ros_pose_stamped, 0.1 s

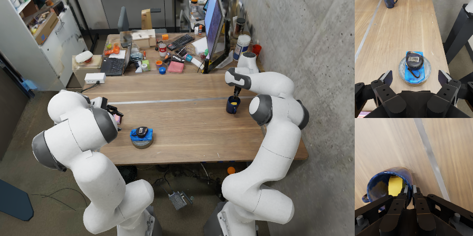R 700 -375 107, -3 1 -100, 92 -39 -3, 6. L 466 329 205, 0 -71 -70, -100 1 0, 85. Camera -185 45 1152, 57 -2 -82, -5 -100 -1
right_pose: {position: {x: 0.6997, y: -0.3746, z: 0.1074}, orientation: {x: -0.832, y: -0.554, z: 0.008, w: 0.011}}
right_gripper: {position: 0.0064}
left_pose: {position: {x: 0.4660, y: 0.3288, z: 0.2048}, orientation: {x: 0.651, y: -0.655, z: 0.272, w: 0.271}}
left_gripper: {position: 0.0847}

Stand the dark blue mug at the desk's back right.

right_pose: {position: {x: 0.7019, y: -0.3768, z: 0.1051}, orientation: {x: -0.823, y: -0.568, z: 0.010, w: 0.016}}
right_gripper: {position: 0.0002}
left_pose: {position: {x: 0.4663, y: 0.3287, z: 0.2046}, orientation: {x: 0.651, y: -0.655, z: 0.272, w: 0.271}}
left_gripper: {position: 0.0849}
